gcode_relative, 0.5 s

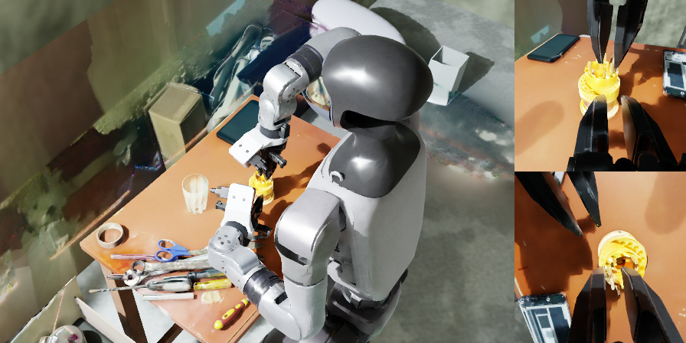R 228 -60 87, 3 17 -99, 98 -17 0, 13. L 212 -14 69, 27 -94 -22, -96 -27 0, 12. Camera -278 606 1049, 41 -52 -75, -79 -61 -1

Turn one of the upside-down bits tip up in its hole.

T1 G91 G1 X-0.6 Y0.0 Z0.1 A0.0 B0.0 C0.0 S11.6
T2 G91 G1 X0.0 Y0.0 Z0.0 A0.0 B0.0 C0.0 S11.5
